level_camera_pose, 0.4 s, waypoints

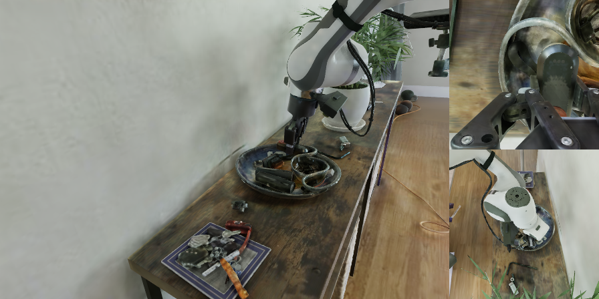R 178 361 738, -14 99 9, -55 0 -84, 40. Camera 421, -3 43 90, 100 7 0
R544590434486599509445500416040

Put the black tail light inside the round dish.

R543594436486599510445500416000
